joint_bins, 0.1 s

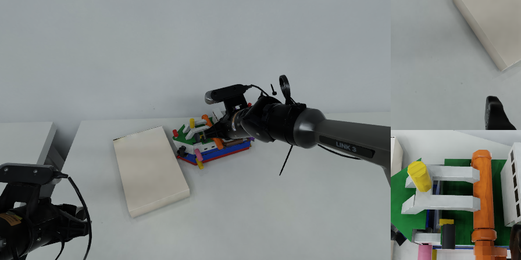R joints 34 118 -85 -25 24 32, 470 -30 128, 61 21 -76, 33 -94 1, 0. L joints -1 52 -30 -10 35 12, 227 264 175, 60 -9 -79, -14 -99 0, 26. Camera 37 36 585, 68 1 -73, -1 -100 -3

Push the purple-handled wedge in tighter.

133 121 137 115 125 145 0 128 128 128 128 128 128 70
